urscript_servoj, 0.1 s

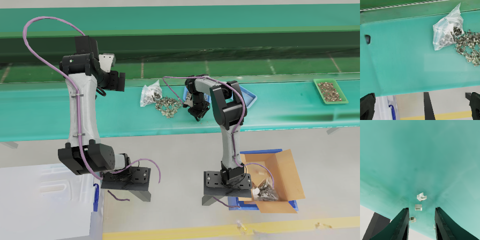R joints 24 122 84 -64 4 -28, 316 -101 19, -16 -14 -98, 78 -62 -4, 24. L joints 13 75 91 -78 5 11, 279 275 307, 48 1 -88, 0 -100 -2, 90. Camera -188 -9 894, 48 1 -87, 5 -100 2
servoj([0.4220, 2.1341, 1.4686, -1.1105, 0.0681, -0.4807]) # right
rq_move(186) # right
servoj([0.2208, 1.3063, 1.5912, -1.3632, 0.0929, 0.1994]) # left
rq_move(0) # left

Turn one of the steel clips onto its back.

servoj([0.4295, 2.0548, 1.4029, -1.0402, 0.0646, -0.4826]) # right
rq_move(208) # right
